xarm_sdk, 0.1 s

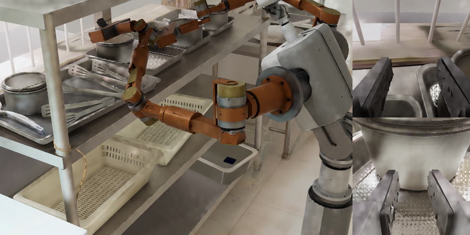R 927 -157 83, 82 44 -37, 47 -88 1, 18. L 1033 43 162, 93 -16 -32, -14 -99 9, 28. Base. Camera -273 1499 771, 47 -75 -46, -85 -53 0
right.set_servo_cartesian([927.1, -156.9, 83.0, 179.1, -68.0, 29.0])
right.set_gripper_position(183)
left.set_servo_cartesian([1032.6, 43.2, 161.9, 164.7, -70.7, 6.5])
left.set_gripper_position(284)
base.move(0.0, 0.0, 0.0)

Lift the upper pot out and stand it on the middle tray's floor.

right.set_servo_cartesian([931.3, -159.7, 74.0, 179.0, -67.9, 28.9])
right.set_gripper_position(176)
left.set_servo_cartesian([1058.7, 10.5, 148.8, 173.9, -69.2, -6.5])
left.set_gripper_position(282)
